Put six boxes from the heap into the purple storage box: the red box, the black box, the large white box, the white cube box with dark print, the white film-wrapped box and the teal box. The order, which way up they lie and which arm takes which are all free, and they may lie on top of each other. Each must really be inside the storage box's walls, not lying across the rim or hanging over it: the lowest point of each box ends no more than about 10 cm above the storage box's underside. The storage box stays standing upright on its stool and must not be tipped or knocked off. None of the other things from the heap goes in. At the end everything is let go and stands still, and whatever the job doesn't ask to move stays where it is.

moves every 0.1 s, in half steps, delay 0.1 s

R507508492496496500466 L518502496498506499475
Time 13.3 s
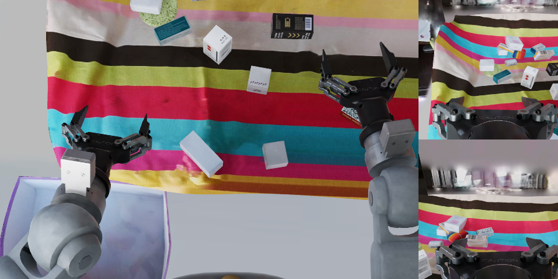C576 R564763359486527595599503514101e578759198 L463765331513558580599499484101e393727202

R512514486494490499466 L535504490497512501475
R522518478488486498476e588478495 L555508485495522502482e468468544
R524526474483482497493e607470498 L567508483495528502495e459458560
R523524476485480494500 L565508482494532503500
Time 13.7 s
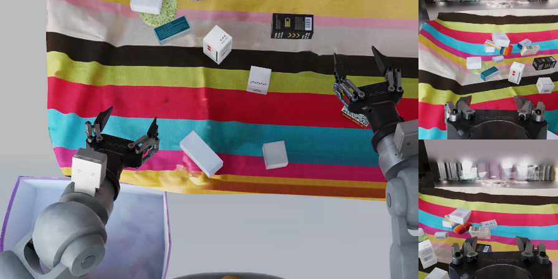C576 R566766356477533592597504522069e588757198 L472766329522560577596499473077e391724207

R522524478485480494500 L567514478491534504500
R522522478485480494500 L563512483493534505500e482478561
R522520481485480494500e583460515 L564512484493536505500e480474567
R522520482486480492500e588454520 L557516484492536507500
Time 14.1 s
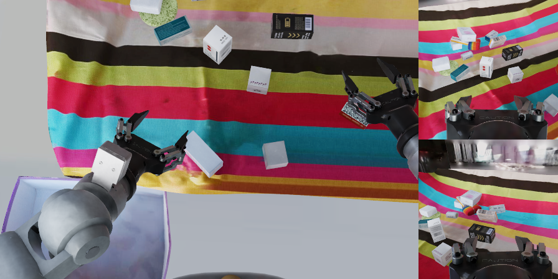C576 R569771351465544583593504537068e604750200 L487768325539565566586499449077e386720219

R519520483485480489500 L556516486492534507500
R517520482484480491500 L553514488494532506500e490470575
R518516485486480492500 L547516485494532506500
R518518485487480490500e575440531 L543520485494530506500
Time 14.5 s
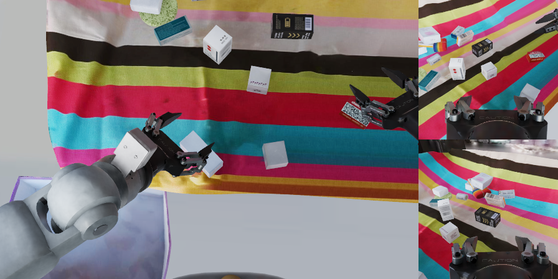C576 R573775346456555571586503550068e620741204 L499770322551569551570500429077e385715233

R516520484488480489500e578432533 L543520490496530507500
R519522483489480487500 L551524487495532509500e510462593
R517522482488480489500 L558528487495536509500e520462603
R519520483488480489500e550440537 L560534488495538509500
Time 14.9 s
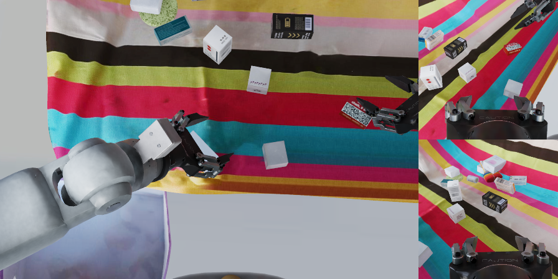C576 R576779342451564559578502563068e632730210 L510773319558573535552501414076e386709250

R520520486489480487500e548436541 L555540492495534509500
R514514492493488492500 L531524497497518505500e524482559
R509512492495490493500 L522528501499516506500e522476551
R510514487495488493500 L525534500499520506500
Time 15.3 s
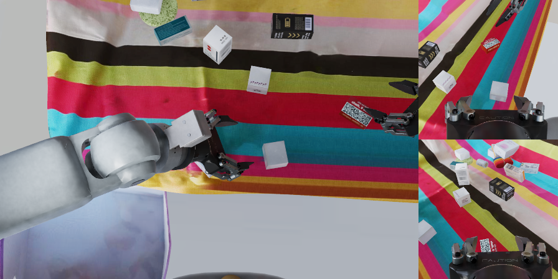C576 R578783339449571548570502571068e640720217 L519779317560577521533501406076e392706265

R513510493495490493500e521462523 L528534500497518505500
R508508498498494496500e520464518 L512520502499508502500
R507510495498492495500 L511516504499506502500e515470534
R509516489495490493500 L511520501499508502500e518462542
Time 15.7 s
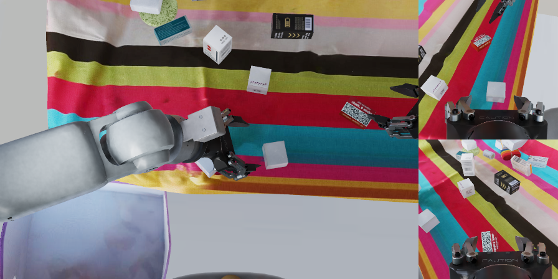C576 R580785338449575543565501576068e643715220 L524784317560579514523500403076e397705272

R509512492497492494500 L510520503501508503500
R509508496498494495500 L506520497498508503500
R507510495498494496500e510478515 L511512501501506503500
R506510497498494496500e509478517 L509512505502504501500e516476528
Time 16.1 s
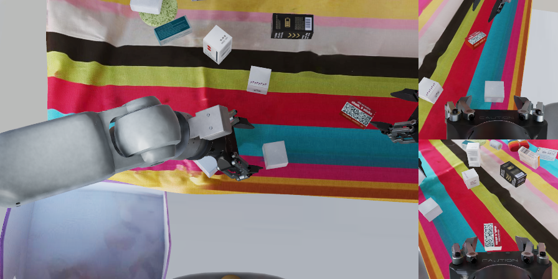C576 R581787336450578538561501580068e644713222 L526788317559580511518500402076e400700278

R506512497498494495500 L509514500500506500500e517468530
R502512497498494495500 L505516503
R503506499 L503510499
L501504498
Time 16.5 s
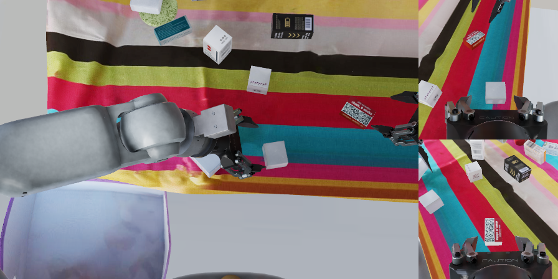C576 R582790335451580535557500582068e645710224 L527790318560580510515501401076e402697282

hold
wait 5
R490514501 L509512496
R483528502500498500500 L517526491
R474542506 L525542493
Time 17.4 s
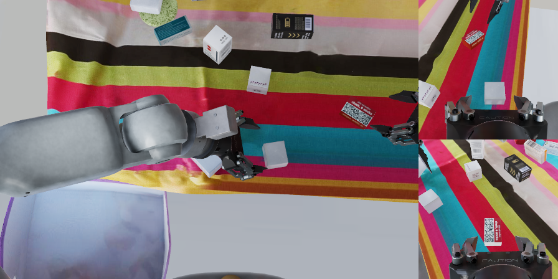C576 R581792335451580535557500582068e644712225 L528792317560580509515500401076e404698283

R472548514499496502500 L528550500e540512532
R471546516 L528548504e541506533
R478542518 L523542508
R486528513500502500476 L516530509501498503476
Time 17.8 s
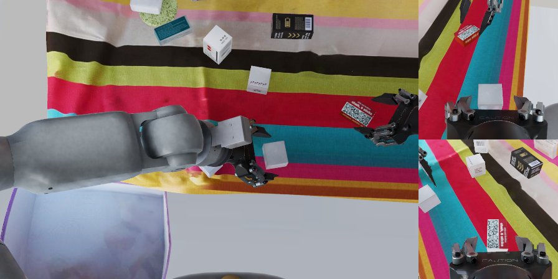C576 R575801337450580533555500583068e640719229 L534801316560580509514500401076e410701288

R491520508500502500476e498504512 L510522506499498502476
R497508505500500500460e504494509 L504510505500498500460
R500502500500500500460 L501502503500500500460e509482512
R502496501500500500462 L499496502500500500460e507476516
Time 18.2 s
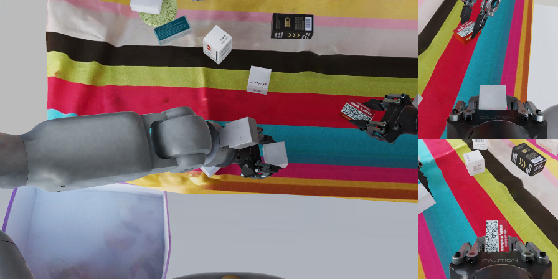C576 R573805339450580533556501583034e639721231 L537805317559580509515500401045e413703290

R500494500500500500470 L498494503502500501460
R503480499500500500470 L496482502502500501460
R505468498502500501470 L496468502500500500460
R504450500 L494450506
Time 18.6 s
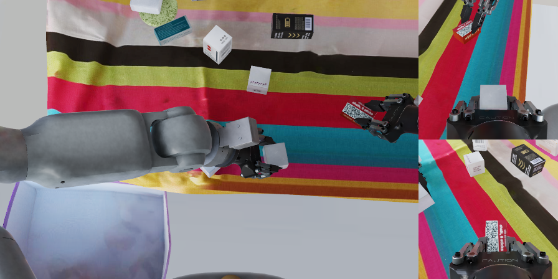C576 R574802339450580533556501583031e640720231 L536803317559580509515500401044e414699291

R503440495e523458497 L495436502e485452503
R502444497e521458500 L499440502e490450506
R502456501 L497456501
R498478499 L494480499
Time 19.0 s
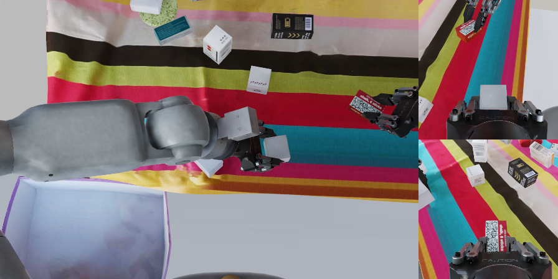C576 R575792338450580533556500583031e643714230 L536792317559580509515500401044e412692292

R497488501 L496490502
R500496500 L498496503
L498496503
L498496503
L498496503
L498496503
L501496503
